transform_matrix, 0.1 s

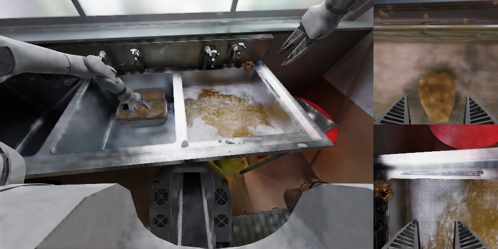R 565 -402 193, 32 3 -95, -94 -9 -32, 49. L 589 344 -176, 30 -9 -95, -9 99 -12, 79. Base. Head 0 57. Camera 44 25 449, 55 0 -84, 0 -100 0
right matrix: 0.094 -0.943 0.319 0.565 -0.996 -0.088 0.033 -0.402 -0.003 -0.320 -0.947 0.193; gripper: 0.049
left matrix: -0.951 -0.086 0.298 0.589 -0.119 0.989 -0.092 0.344 -0.287 -0.123 -0.950 -0.176; gripper: 0.079
base: 0.000 0.000 0.000
head: 0.000 1.001

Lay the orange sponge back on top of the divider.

right matrix: 0.092 -0.943 0.320 0.565 -0.996 -0.086 0.033 -0.402 -0.003 -0.322 -0.947 0.193; gripper: 0.050
left matrix: -0.950 -0.087 0.299 0.590 -0.120 0.988 -0.093 0.343 -0.288 -0.124 -0.950 -0.179; gripper: 0.080
